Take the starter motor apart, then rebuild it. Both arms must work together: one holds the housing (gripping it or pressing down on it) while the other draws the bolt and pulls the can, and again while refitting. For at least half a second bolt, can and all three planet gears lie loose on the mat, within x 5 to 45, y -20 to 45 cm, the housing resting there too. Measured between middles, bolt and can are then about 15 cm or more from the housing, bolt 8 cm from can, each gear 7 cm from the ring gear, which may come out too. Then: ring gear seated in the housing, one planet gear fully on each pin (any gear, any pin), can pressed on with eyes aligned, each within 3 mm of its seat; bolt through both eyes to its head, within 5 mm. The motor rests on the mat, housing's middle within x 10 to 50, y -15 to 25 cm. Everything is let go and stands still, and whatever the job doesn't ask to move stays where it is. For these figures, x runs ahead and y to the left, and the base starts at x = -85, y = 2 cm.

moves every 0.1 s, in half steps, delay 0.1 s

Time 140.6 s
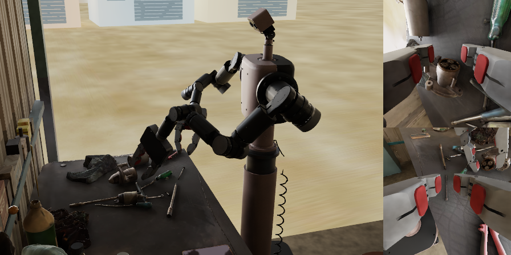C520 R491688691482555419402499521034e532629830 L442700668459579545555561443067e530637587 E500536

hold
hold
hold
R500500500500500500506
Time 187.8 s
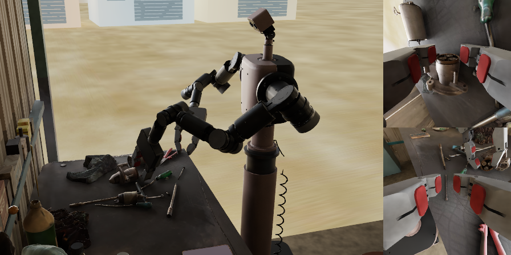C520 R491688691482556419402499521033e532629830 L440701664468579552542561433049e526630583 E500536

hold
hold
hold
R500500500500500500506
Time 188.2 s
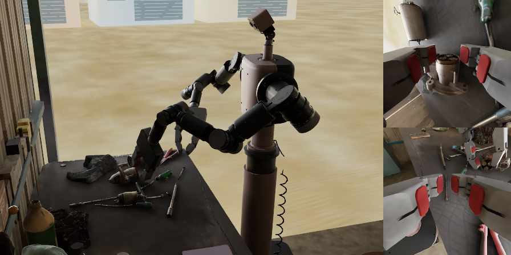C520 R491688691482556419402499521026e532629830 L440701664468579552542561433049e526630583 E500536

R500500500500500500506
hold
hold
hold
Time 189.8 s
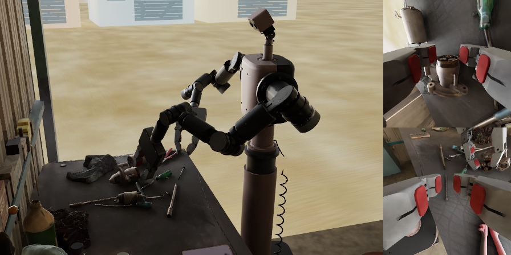C520 R491688691482556419402499521033e532629830 L442701665468579552541561433049e527632583 E500536

hold
hold
R500500500500500500506
R500502500500500500506
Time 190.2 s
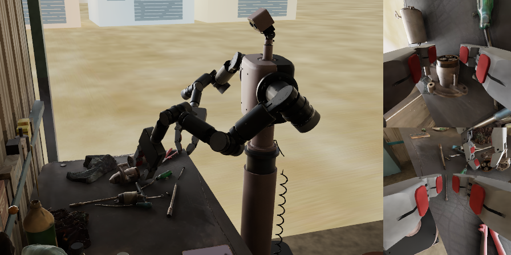C520 R491688691482556419402499521031e532629830 L442701665468579552541561433049e527632583 E500536

hold
hold
hold
hold
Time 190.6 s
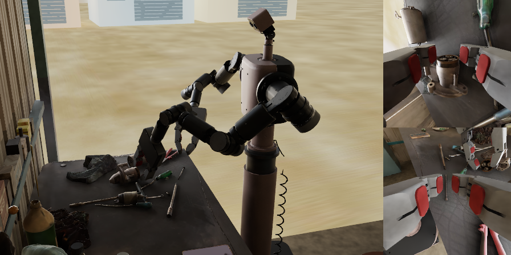C520 R491688691482556419402499521026e532629830 L442701665468579552541561433049e527632583 E500536

R500500500500500500506
R500500500500500500505
hold
hold
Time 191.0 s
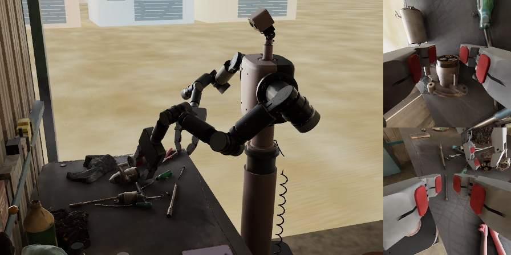C520 R491688691482556419402499521031e532629830 L442701665468579552541561433049e527632583 E500536

hold
hold
R500500500500500500506
hold
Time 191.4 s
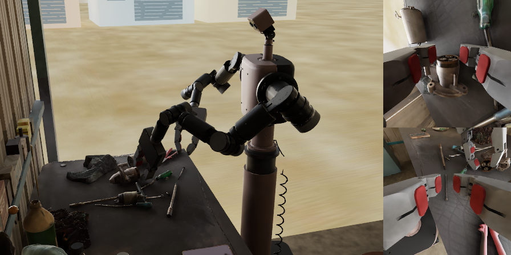C520 R491688691482556419402500521033e532629830 L442701665468579552541561433049e527632583 E500536

hold
hold
hold
R500500500500500500505
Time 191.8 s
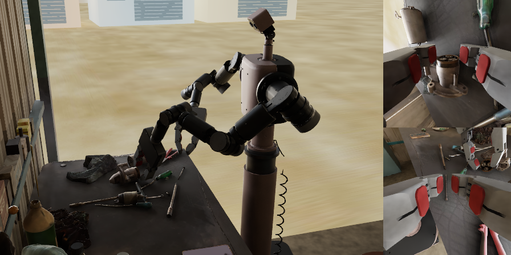C520 R491688691482556419402500521025e532629830 L442701665468579552541561433049e527632583 E500536

R500500500500500500506
hold
hold
hold
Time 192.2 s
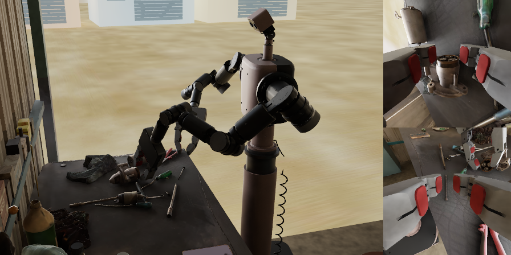C520 R491688691482556419402500521030e532629830 L442701665468579552541561433049e527632583 E500536

hold
R500500500500500500506
R500500500500500500506
hold
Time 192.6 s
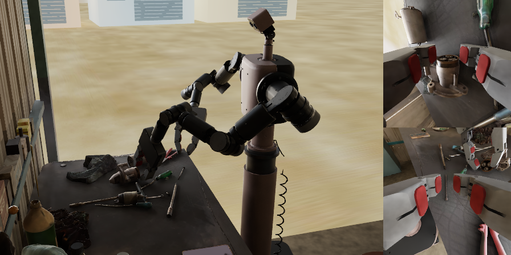C520 R491688691482556419402500521033e532629830 L442701665468579552541561433049e527632583 E500536

hold
hold
hold
hold
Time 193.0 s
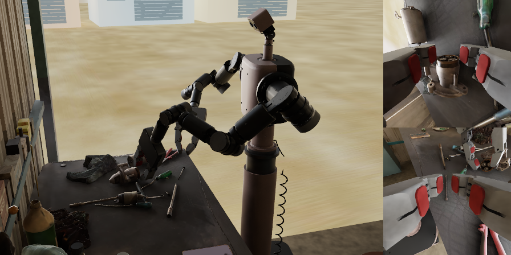C520 R491688691482556419402500521025e532629830 L442701665468579552541561433049e527632583 E500536

R500502500500500500506
R500502500500500500505
hold
hold
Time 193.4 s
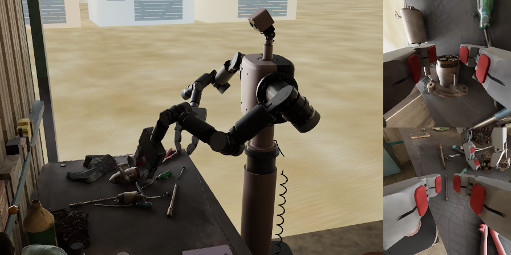C520 R491688691482556419402500521033e532629830 L442701665468579552541561433049e527632583 E500536

hold
hold
hold
R500500500500500500506
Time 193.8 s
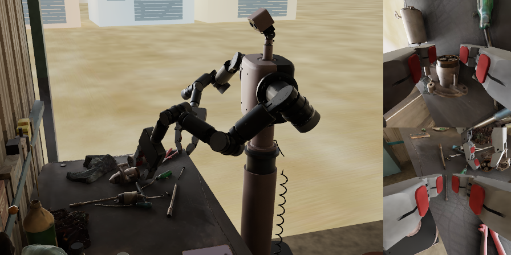C520 R491688691482556419402500521027e532629830 L442701665468579552541561433049e527632583 E500536

R500500500500500500505
hold
hold
hold
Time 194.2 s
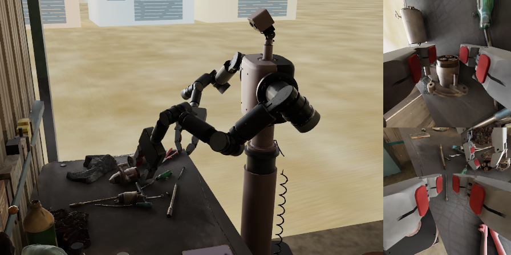C520 R491688691482556419402500521027e532629830 L442701665468579552541561433049e527632583 E500536

R500500500500500500505
R500500500500500500506
hold
hold
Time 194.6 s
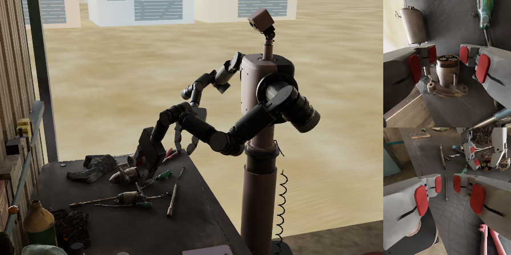C520 R491688691482556419402500521033e532629830 L442701665468579552541561433049e527632583 E500536

L500500500500500500519
L500500500500502500519
R500500500500500500505
R500500500500500500507
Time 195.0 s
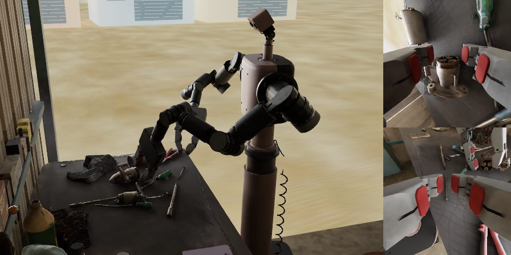C520 R491688691482556419402500521029e532629830 L443701666468579552541561432066e527632583 E500536

hold
hold
hold
hold
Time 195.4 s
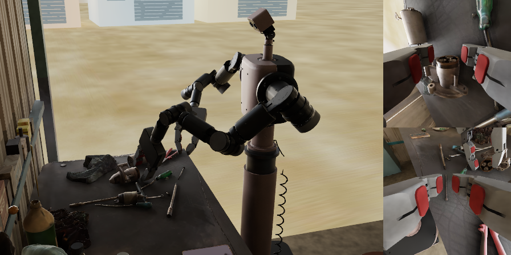C520 R491688691482556419402500521027e532629830 L443701666468579552541561432067e527632583 E500536

R500500500500500500505
R500500500500500500506
R500502500500500500505
L496500500500494500500
